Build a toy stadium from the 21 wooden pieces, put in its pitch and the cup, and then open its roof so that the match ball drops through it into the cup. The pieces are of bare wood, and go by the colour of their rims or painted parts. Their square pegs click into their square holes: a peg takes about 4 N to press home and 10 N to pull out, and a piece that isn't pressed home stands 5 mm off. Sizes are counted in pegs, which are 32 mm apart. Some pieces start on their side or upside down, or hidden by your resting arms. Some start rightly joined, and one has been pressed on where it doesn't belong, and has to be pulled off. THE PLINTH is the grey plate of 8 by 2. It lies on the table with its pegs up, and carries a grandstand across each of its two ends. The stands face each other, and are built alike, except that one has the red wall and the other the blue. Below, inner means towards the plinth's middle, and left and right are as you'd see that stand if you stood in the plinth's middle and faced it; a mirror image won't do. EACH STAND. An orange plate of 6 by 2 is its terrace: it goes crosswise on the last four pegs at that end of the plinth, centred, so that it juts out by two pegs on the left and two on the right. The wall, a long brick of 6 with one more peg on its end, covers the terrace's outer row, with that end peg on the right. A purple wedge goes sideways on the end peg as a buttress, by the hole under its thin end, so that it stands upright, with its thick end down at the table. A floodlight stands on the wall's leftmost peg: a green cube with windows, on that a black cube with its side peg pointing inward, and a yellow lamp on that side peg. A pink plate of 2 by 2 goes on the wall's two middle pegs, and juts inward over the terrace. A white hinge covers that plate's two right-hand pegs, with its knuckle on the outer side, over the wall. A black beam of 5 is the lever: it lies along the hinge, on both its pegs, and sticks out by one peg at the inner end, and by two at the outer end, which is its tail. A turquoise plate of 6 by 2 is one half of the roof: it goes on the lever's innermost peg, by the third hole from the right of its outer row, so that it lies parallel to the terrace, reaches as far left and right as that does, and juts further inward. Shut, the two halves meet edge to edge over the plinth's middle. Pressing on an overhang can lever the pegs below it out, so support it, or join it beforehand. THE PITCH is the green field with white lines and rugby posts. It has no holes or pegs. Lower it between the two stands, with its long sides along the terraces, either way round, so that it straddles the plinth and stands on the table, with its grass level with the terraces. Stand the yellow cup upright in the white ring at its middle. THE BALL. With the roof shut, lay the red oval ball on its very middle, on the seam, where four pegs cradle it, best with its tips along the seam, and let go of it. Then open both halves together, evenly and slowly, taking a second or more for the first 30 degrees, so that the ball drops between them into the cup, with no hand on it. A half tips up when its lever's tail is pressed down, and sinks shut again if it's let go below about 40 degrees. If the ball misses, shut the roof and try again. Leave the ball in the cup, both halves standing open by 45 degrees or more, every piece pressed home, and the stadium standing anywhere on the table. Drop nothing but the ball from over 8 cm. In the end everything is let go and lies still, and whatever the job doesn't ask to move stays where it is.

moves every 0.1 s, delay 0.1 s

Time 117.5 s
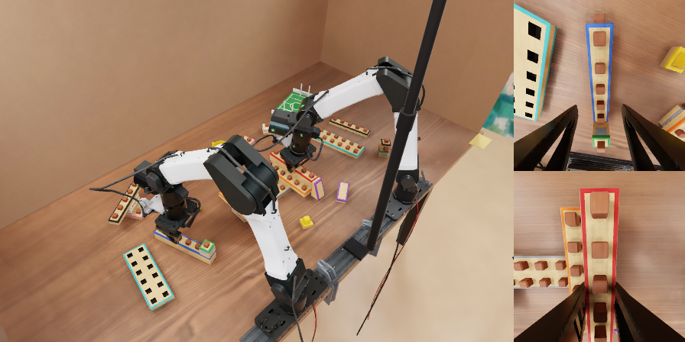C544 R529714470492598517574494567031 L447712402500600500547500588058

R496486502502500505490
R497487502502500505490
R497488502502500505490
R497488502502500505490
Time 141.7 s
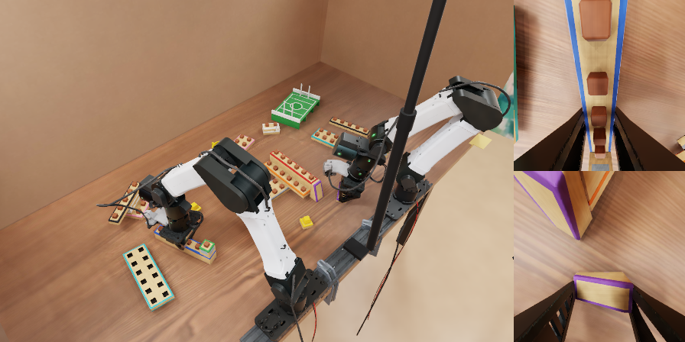C544 R568726454475596509526497597063 L448725402500600501547500588031

R499500500500500500489 L499499500500500500488
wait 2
R493479501500500503490 L495477504502500503490
R487458502501500505490 L490454508504500505490
R471441501497500507490 L505443509508508506490
R455436500494499508490 L520436510512515507490
R449437496489498505490 L541439509517525507490
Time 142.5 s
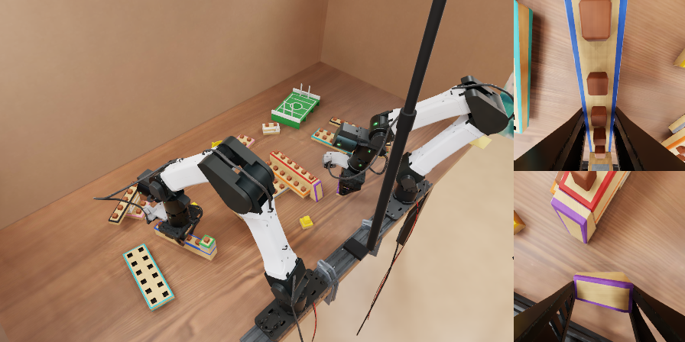C544 R565715454474596507526499597063 L449716403501600502549498587031

R447440492486498504490 L557449508519533506490
R442440490484497505490 L565462505520538506490
R441440489482497505490 L566468504521540507490
R439443487480496505490 L566476502521541507490
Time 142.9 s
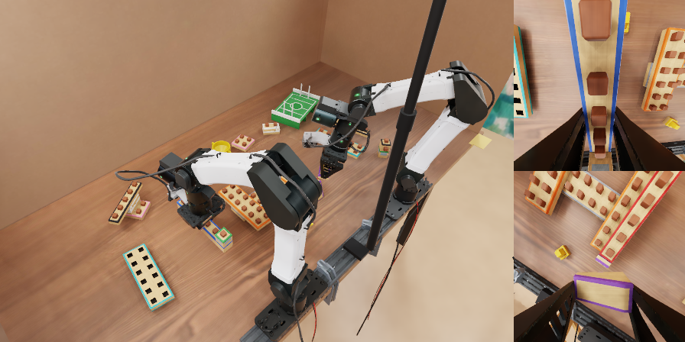C544 R547697452473596493523513596063 L466701403498598520574488566031

R437445487479496506490 L565482502522541508490
R435449485477495506490 L560490501520538509490
R434451485475495505490 L554494501520535509490
R432457483472494505490 L542499501517529507490
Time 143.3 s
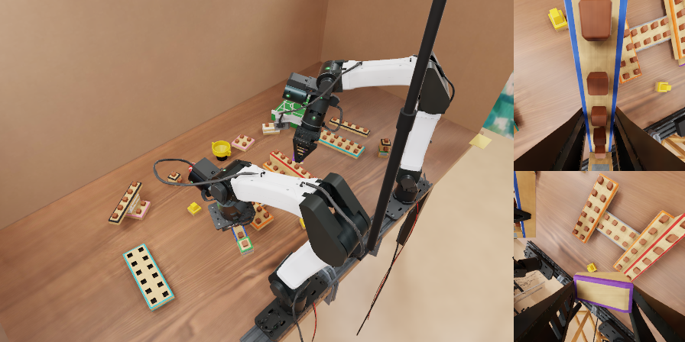C544 R526681450472592472520534592063 L486697402502592538594485531031

R429462482469493506490 L535502502514525506490
R430476479463491506490 L522501503510517504490
R432488477459490506490 L513498504507510502490
R453508468461488504490 L505496505506505502490
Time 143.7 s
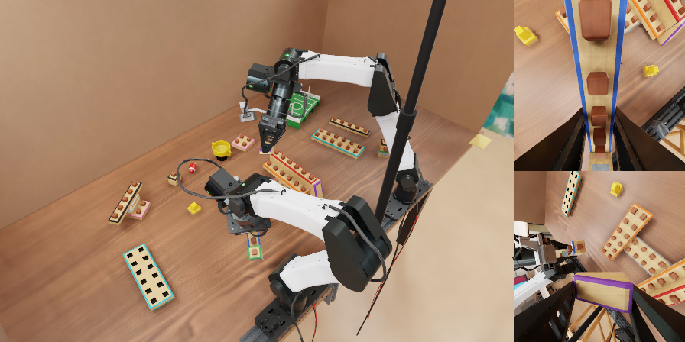C544 R503674446475579443515561578063 L495699401507588547599488508031

R472521461465487503490 L504496504505503501490
R491517458476491503490 L504497503504503501490
R497512459486495505490 L504497503504502501490
R502499467492498503490 L503497503503501500490
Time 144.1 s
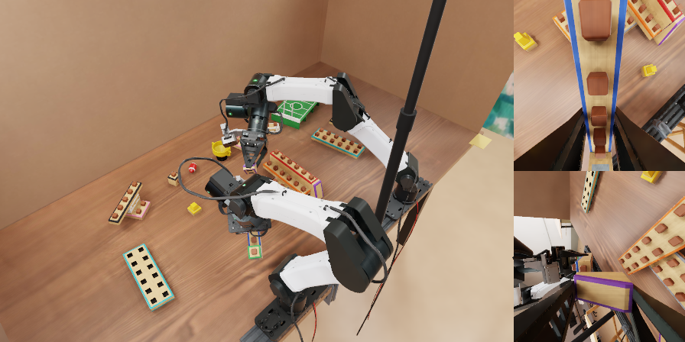C544 R494687438483558420511582557063 L496698402508587548599488505031

R506483479495499501490 L502498502
R502471491497501503490
R501471494497501505490
R501475495498501504490
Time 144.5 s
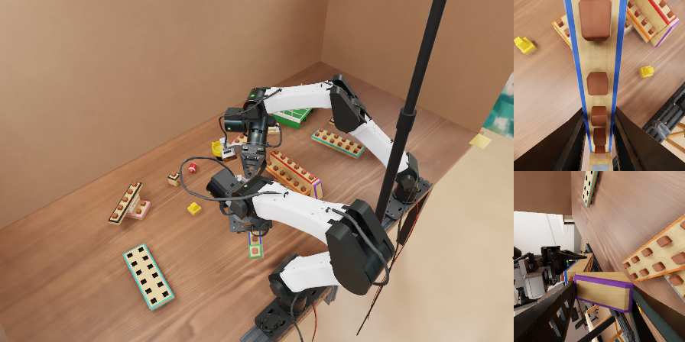C544 R494691432485555418510584554063 L496698402509586550599488504031

R502478495498501503490
R501482497
R501490498
R500497499
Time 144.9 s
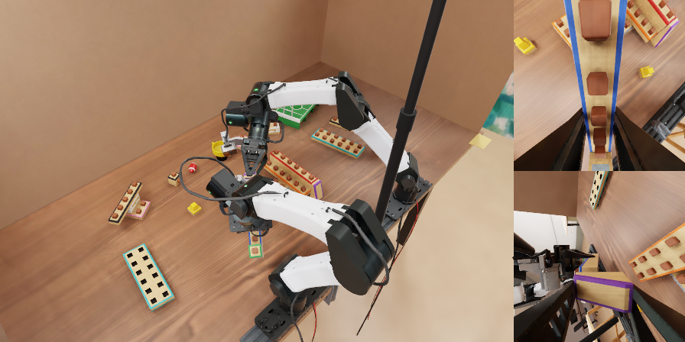C544 R494686431483553417508585553063 L496698402509586550599488504031

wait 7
R500501499
R500502498
R500503497
R500503496
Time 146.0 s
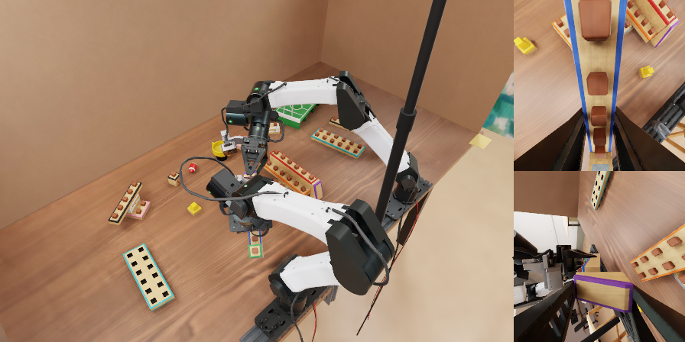C544 R494685431482553417508585552063 L496698402509586550599488504031

R501503495
R501502495
R501500496
R501498497
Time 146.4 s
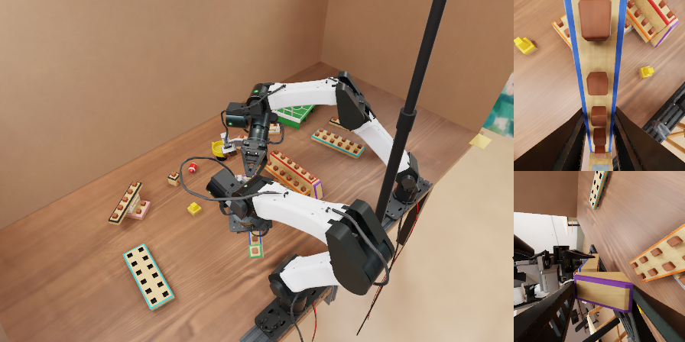C544 R494687431482553417509585552063 L496698402509586550599488504031

R501498497
R501498497
R501497498
R500497499
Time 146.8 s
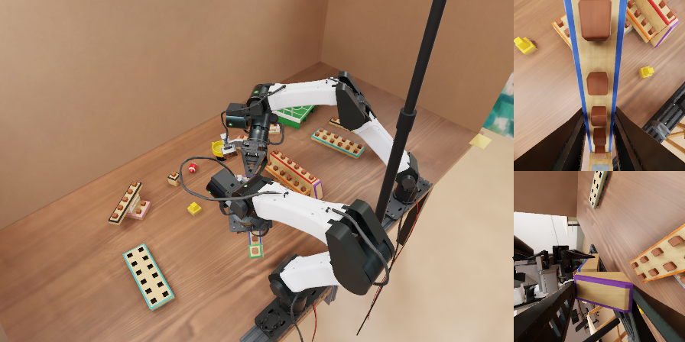C544 R495687430483553417509585552063 L496698402509586550599488504031

R500498500
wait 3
R500501499
R500503497502499499490
R500504496
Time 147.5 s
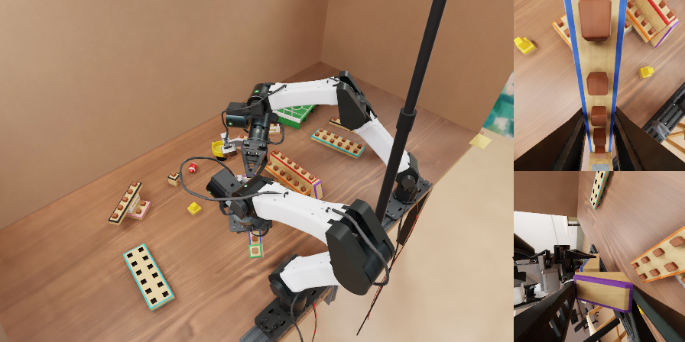C544 R494686430482553417508585552063 L496698402509586550599488504031

R500505495503498499490
R500503497
R500502497501499499490
R499502497
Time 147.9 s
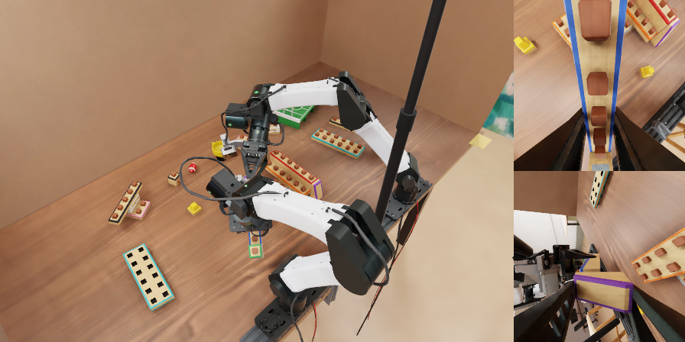C544 R495686429483553417508585553063 L496698402508586550599488504031

R499502497
R499502498
R499502497
R499502497
R499502498
R499502498
R499502498
R500503499
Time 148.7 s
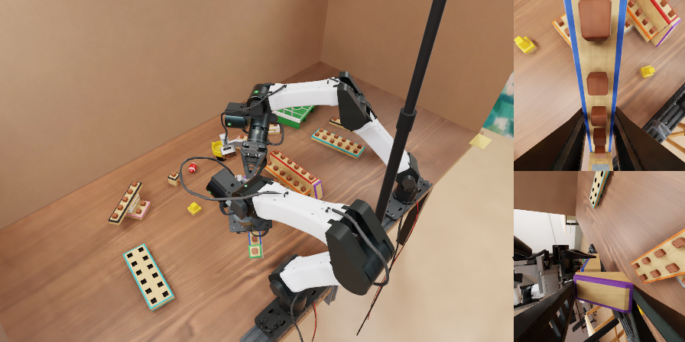C544 R494686429483554418507584554063 L496698402508586550599488504031

R500504500
R501504500
R500504500
R500504500
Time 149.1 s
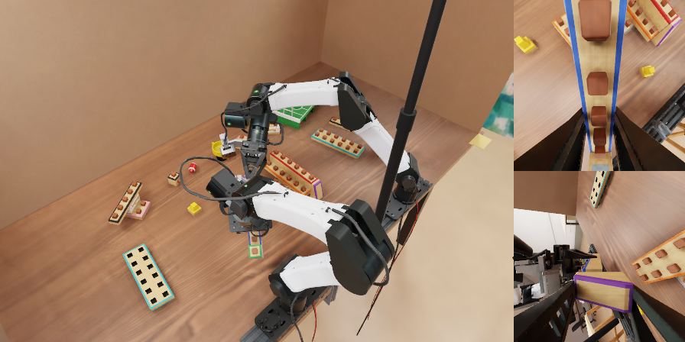C544 R494686428483554418507584554063 L496698402508586550599488504031

R500503505500501500490
R499502510501502500490
R500502511
R500502512
R500502509
R499502506
R499503506
R499503508
R499503508
R500503508
R499503508
R500503506
R500503504
R501503504
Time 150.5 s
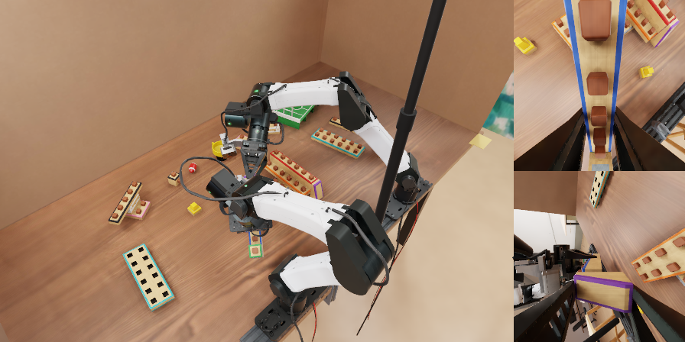C544 R494686429483554418507584554063 L497698402509586550599488504031

R501502503
R501501502
hold
hold
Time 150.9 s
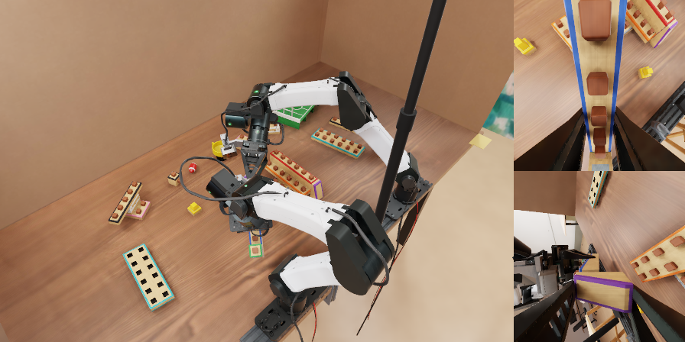C544 R495686429483555418508584554063 L497698402509586551599488503031

hold
hold
hold
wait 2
R499496498
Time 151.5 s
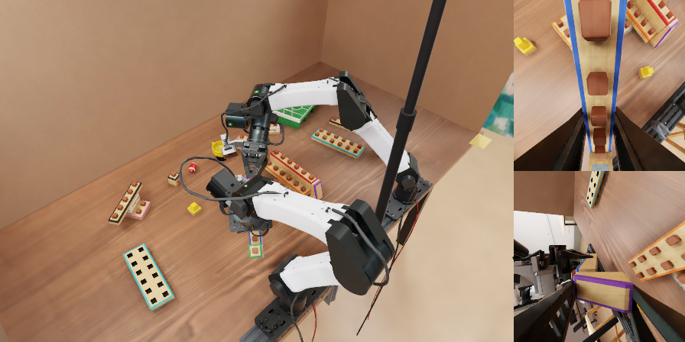C544 R495687430483556419509583555063 L497698402509586550599488504031

R499495498
R499495498
R499496498498500500490
R500496498497500499490
R499495498497500500490
R498495499496501500490
R498496499497500500490
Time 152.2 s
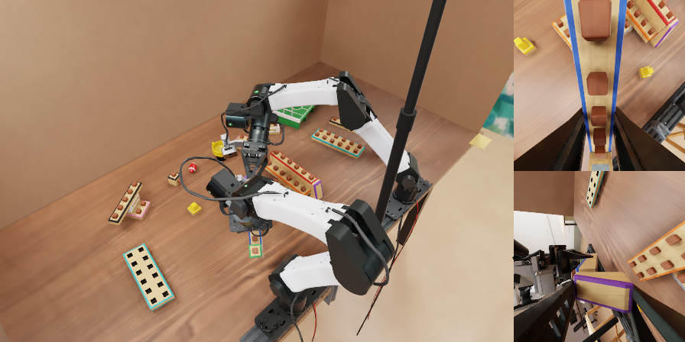C544 R495687430483555418509583555063 L496698402509586550599488504031

R498496500
R498497500
R498499500
R499502500
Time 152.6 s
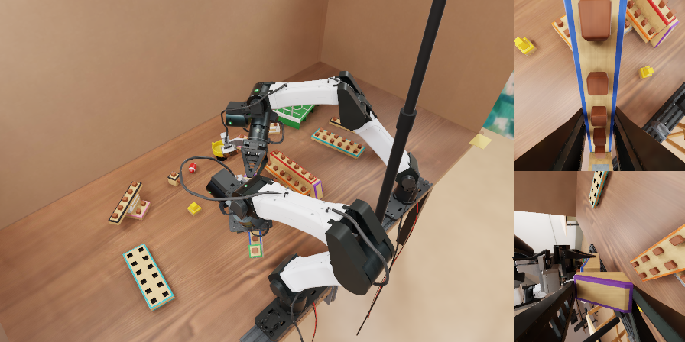C544 R495685430483554418509584553063 L496698402509586550599488504031

R499503501
R499504501
R499504501
R500504500
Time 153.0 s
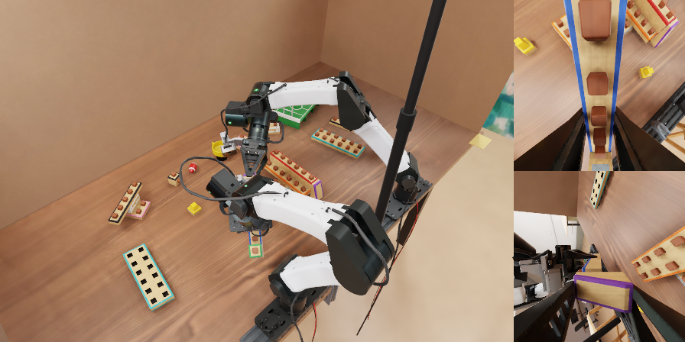C544 R494685430483553417509585553063 L496698402509586550599488504031

R500502500
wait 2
R501502496501499500490
R501503491502497499490
R501504490503497499490
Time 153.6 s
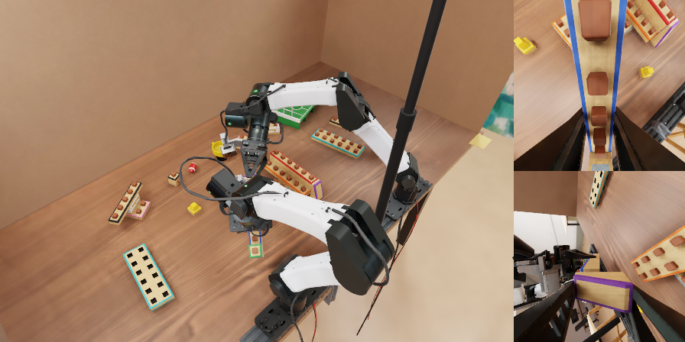C544 R494686430483553417509585552063 L496698402509586550599488504031

R501505491503497499490
R501504493503498499490
R501503496502499500490
R501502498
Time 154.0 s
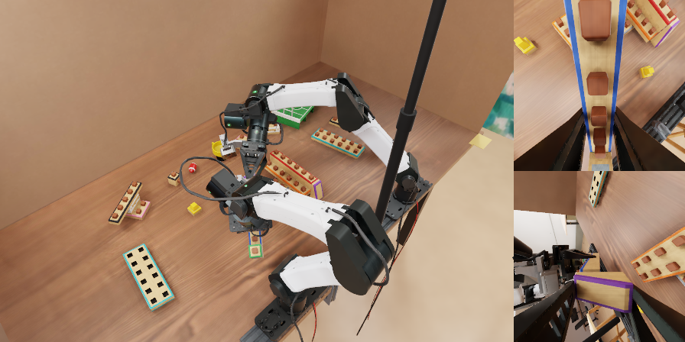C544 R494686429484554417509584553063 L496698402508586550599488504031

R501502497
R501502497
R501502497
R501502497
R501502497
R502502497
R502502497
R501501498
R502500498
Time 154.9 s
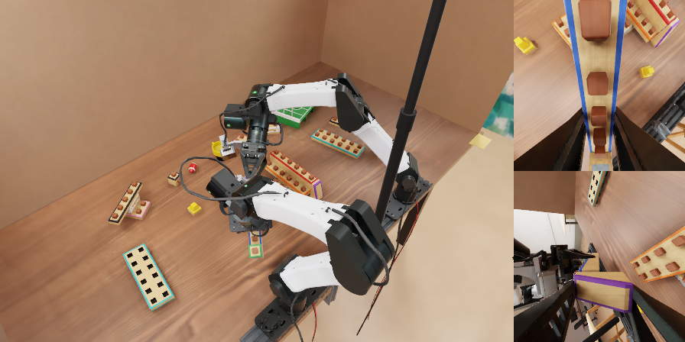C544 R494687429485555418509584554063 L496698402508586550599488504031

R501500500
hold
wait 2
R501500499499501500490
R501501497498502501490 L500500500
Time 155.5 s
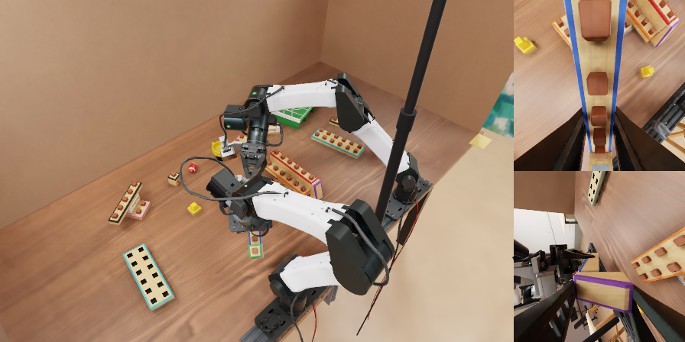C544 R494687428485554417509584554063 L496698402508586550599488504031

R505505491500501499490 L496490510506502503490
R510509484502500496490 L493479522514504505490
R513512480506497494490 L489469531520505507490
R516516475509495491490 L487460538524506508490
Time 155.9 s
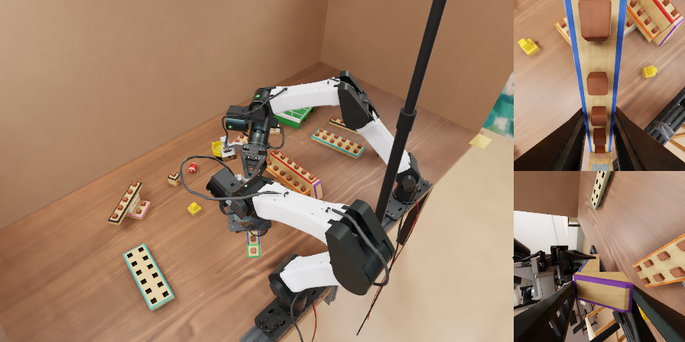C544 R494688427481552417507585552063 L495698402506586550599490504031

R518520472508494489490 L489457539525506508490
R521526467507493487490 L489455540526506507490
R522530466501492484490 L491457536524505505490
R522533465496491482490 L494460532522504503490
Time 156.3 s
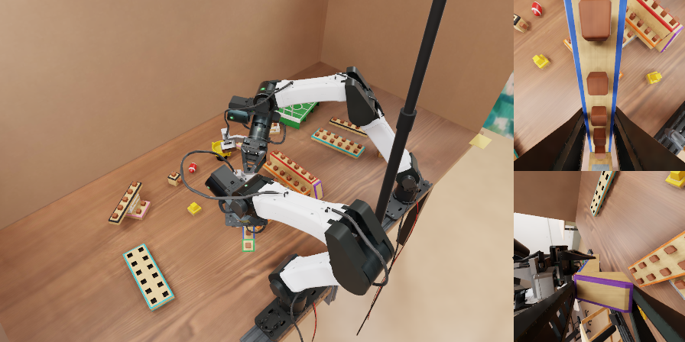C544 R493684430475557421504582558063 L493696406503583556600497500031

R523535462490490480490 L495460530521504503490
R522536461486489480490 L494460529521503503490
R521534459491491483490 L494460529521503504490
R519531457498494488490 L493460529521503504490
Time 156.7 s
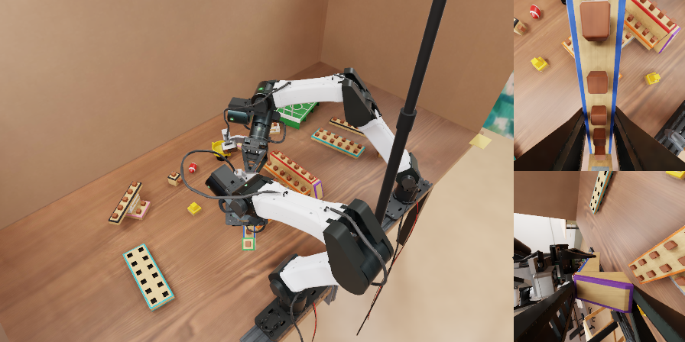C544 R494685431478554419507584554063 L493696407504582556600496498032

R515523465500494490490 L499472517513501500490
R512515474500493488490 L507483505506499494490
R507510483500494491490 L511495494499496491490
R497504493499496498490 L508506484492494493490
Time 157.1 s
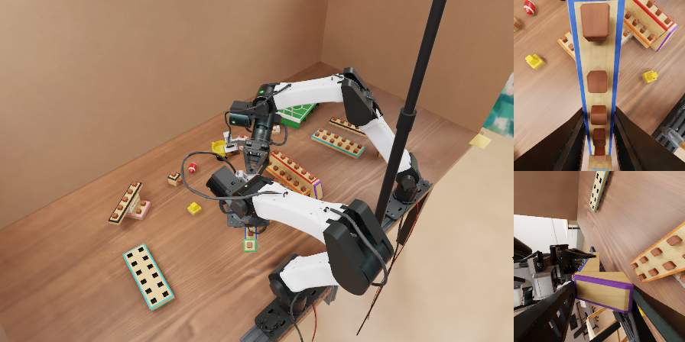C544 R495687430480553418510585552063 L495697406507583555600493498032

R495502496500497502490 L503505488493496497490
R493500497500498503490 L499503493495497499490
R493498499500499503490 L498502494496497499490
R494498499500499503490 L498502495496497499490
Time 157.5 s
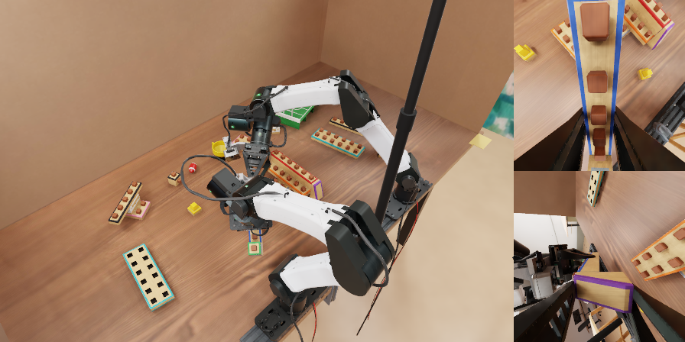C544 R496688428483553417512585552063 L497697404509585553599489500032

R494499499500499503490 L498502495496497499490
R494499499 L498502495497497499490
R495499499 L498503495497498500490
R497500499 L499503496497498500490
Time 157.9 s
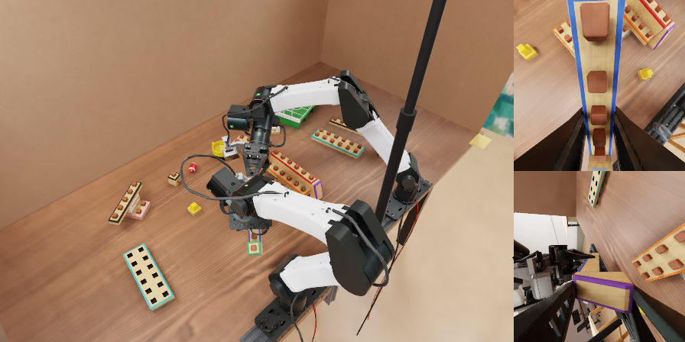C544 R495687428483553417511585552063 L496697404508585552599489502031

L500503497
L500502498
L500502498
L500502499
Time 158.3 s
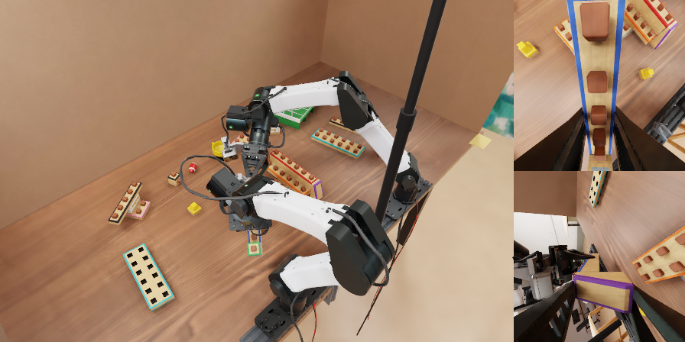C544 R495688428483553417510585552063 L496697403508585551599489503031

L500502499
L500502499
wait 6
R499499500500500500514
R499499500500500500506
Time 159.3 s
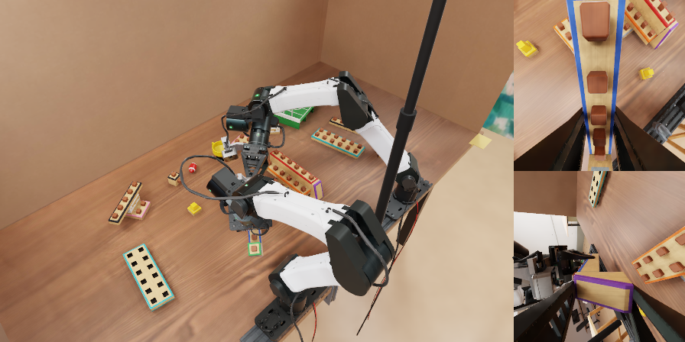C544 R495688428483553417510585552064 L496697403508586551599489504031

hold
L502499502
R501498498 L502499502502502500490
R501498499 L502499502
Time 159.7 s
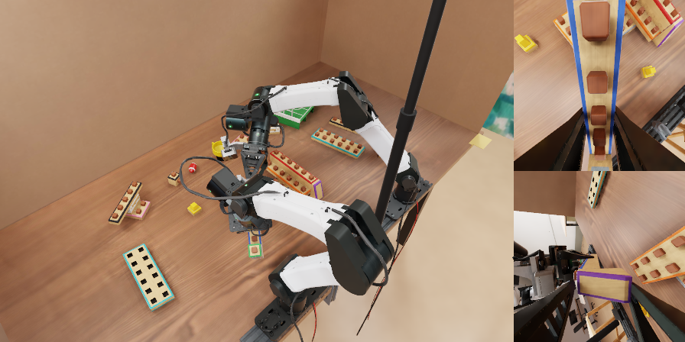C544 R495688428483554418509584553069 L496698402507587549599489505031

R501498499
R500498499
R500498499
R500498499
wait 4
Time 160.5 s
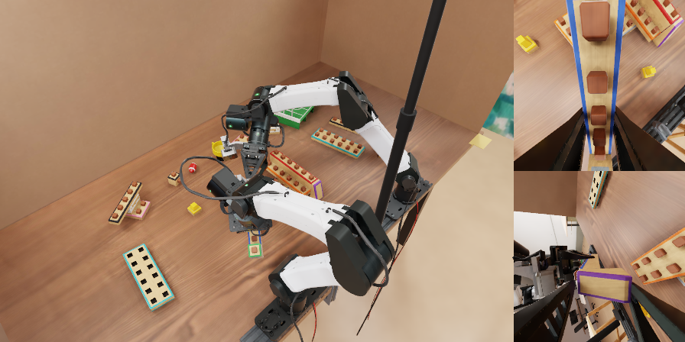C544 R495688428482553417509585553069 L496698402507587549599489505031

hold
R500500499500500500513
R500500499500500500513
R501502500501500500507
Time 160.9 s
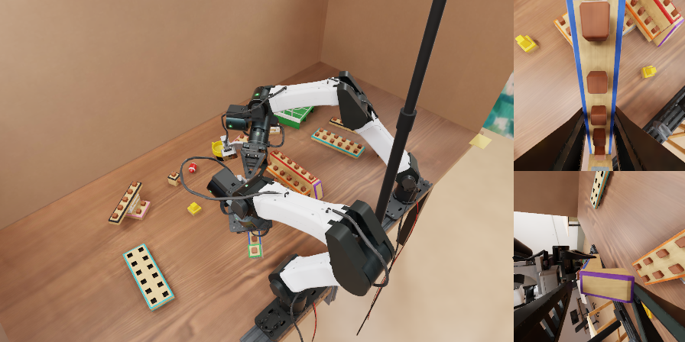C544 R494687428482551416509586551078 L496698402507587549599489505031

R501504501503499500500 L501498501
R502504501503499499500 L501498501
R501504501 L501498501
R501504501
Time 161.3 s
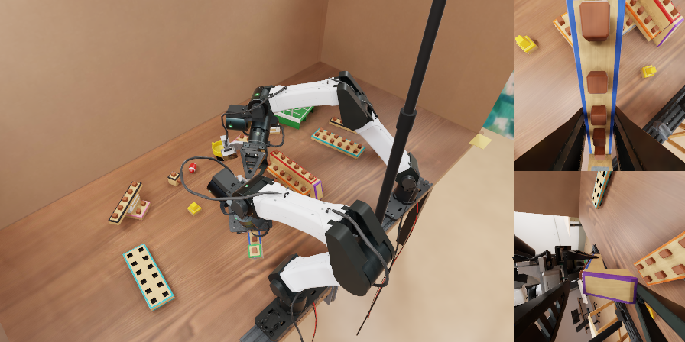C544 R494686428482551416509586550081 L496698402508587550599489504031

R501504502
R503497516
R505488530502501500500
R504486548504503504500
